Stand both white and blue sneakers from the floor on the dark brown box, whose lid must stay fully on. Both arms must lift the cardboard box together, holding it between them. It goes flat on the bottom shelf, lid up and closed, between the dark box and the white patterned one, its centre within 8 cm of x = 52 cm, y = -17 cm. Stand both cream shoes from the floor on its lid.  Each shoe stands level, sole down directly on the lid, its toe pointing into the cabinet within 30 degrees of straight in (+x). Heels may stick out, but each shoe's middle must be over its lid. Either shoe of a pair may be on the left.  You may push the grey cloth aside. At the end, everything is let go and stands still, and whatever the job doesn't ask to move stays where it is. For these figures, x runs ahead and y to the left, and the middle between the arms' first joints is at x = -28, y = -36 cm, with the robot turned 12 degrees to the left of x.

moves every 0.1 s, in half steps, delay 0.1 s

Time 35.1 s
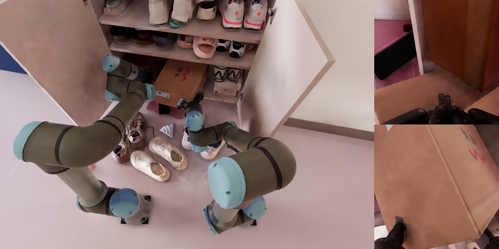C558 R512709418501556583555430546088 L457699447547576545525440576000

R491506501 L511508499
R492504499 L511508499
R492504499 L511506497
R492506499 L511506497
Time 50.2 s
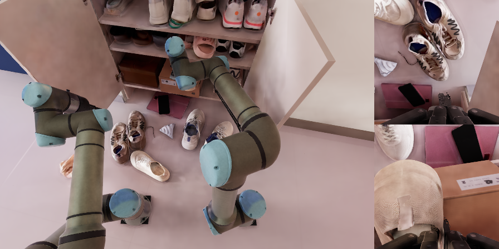C558 R499682443510587549407491535008 L402678377515588545405500530000

R502522501
R502514501
R500506500
hold
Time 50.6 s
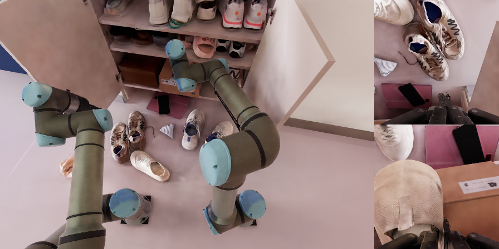C558 R499685444510587549407490535008 L402678377515588545405500530000

hold
R502502501500502500527
R500500500500502500527
R500500500500502500527
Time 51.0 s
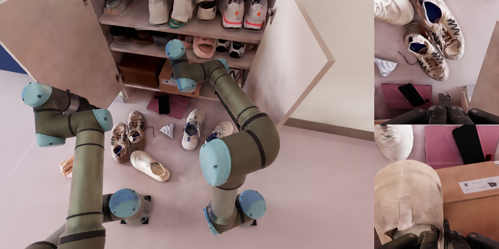C558 R499685444510587549407490536014 L402678377515588545405500530000

R498500499500500500515
hold
hold
hold
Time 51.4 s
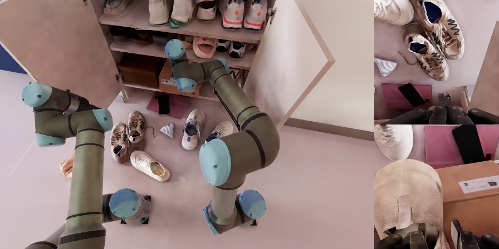C558 R499685444510587549407490536035 L402678377515588545405500530000

R497480489500500500506
R497460476500500500506
R494430462500500500505
R492416455
R483416437500496500500
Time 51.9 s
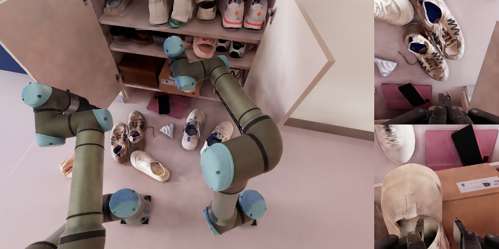C558 R498677439510587548407491536041 L402678377515588545405500530000

R479426424500490500500
R469470403502478501500
R462508393500470500500
R457540382499464502500
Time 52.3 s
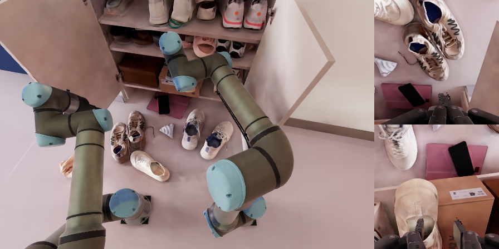C558 R494667424506587549404491527041 L402678377515588545405500530000

R455544382499464502500
R455550380501462503500
R453548381501462503500
R453550381499462502500
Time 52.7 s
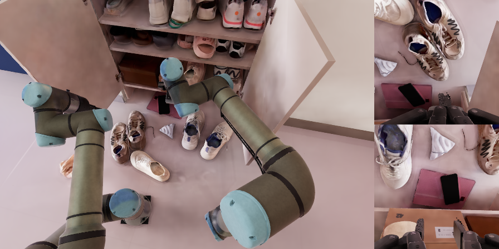C558 R486676403493587549401490504041 L402678377515588545405500530000

R453550381499462502500
R454550379500462500500
R455550380501462503500
R455552382499462502500
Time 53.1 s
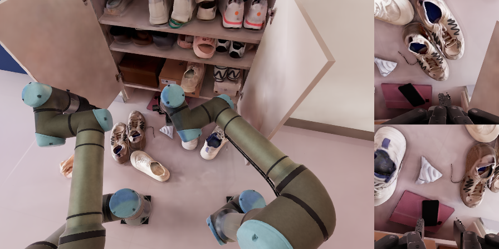C558 R477686380481587545403489480041 L402678377515588545405500530000

R456554384499462502500
R458556391500464500500
R461560396499466502500
R462564403499466502500
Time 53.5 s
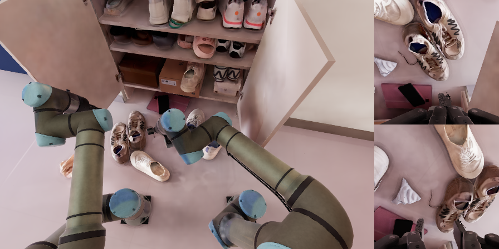C558 R469696360470587539410488458041 L402678377515588545405500530000

R465566408499468502500
R469572416502470501500
R471576423500472500500
R475584435500474500500
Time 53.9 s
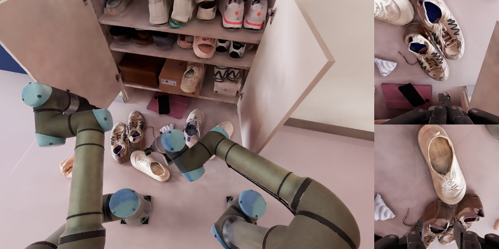C558 R463709343462587532421487440041 L402678377515588545405500530000

R479586443500476500500
R483592450500478500500
R483594455500478500500
R483596456500478500500
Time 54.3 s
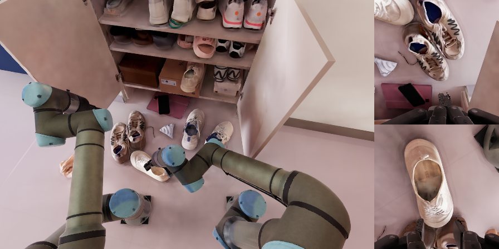C558 R459725333457587526431487429041 L402678377515588545405500530000

R483596456500480500500
R490560472500488500500
R497526489
hold
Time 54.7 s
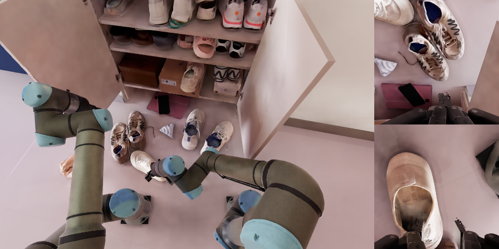C558 R456740326455587521439487422041 L402678377515588545405500530000

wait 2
R499516502500498500500
R496534505500496500500
R496540505
R499536504500496500500
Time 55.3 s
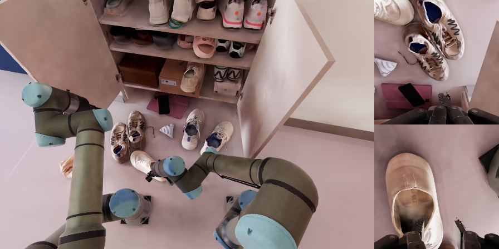C558 R456743327455587521440487421041 L402678377515588545405500530000

R499528502
R499524502
R497520501
R499520502
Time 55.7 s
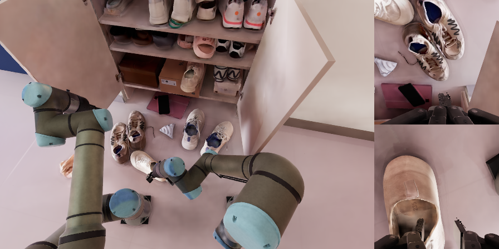C558 R456748327454587520441487420041 L402678377515588545405500530000

R500520500
R500518500
R500518500
R500518500
